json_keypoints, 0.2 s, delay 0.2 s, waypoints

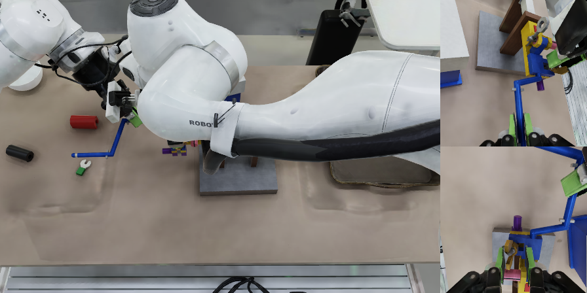R 408 72 184, 0 -1 -100, 99 12 0, 29. L 475 169 154, -38 -60 -70, -86 -5 51, 10. Camera -13 -7 858, 51 -2 -86, -1 -100 2
{"right": {"points": [407.7, 72.9, 304.3, 383.1, 68.8, 184.4, 432.0, 74.5, 184.3]}, "left": {"points": [521.0, 241.0, 238.1, 461.9, 168.5, 161.4, 487.9, 169.9, 146.1]}}

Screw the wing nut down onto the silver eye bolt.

{"right": {"points": [407.4, 72.7, 294.3, 383.1, 68.8, 174.3, 432.0, 74.5, 174.3]}, "left": {"points": [521.6, 242.1, 238.5, 467.0, 169.8, 159.2, 484.2, 170.7, 149.1]}}
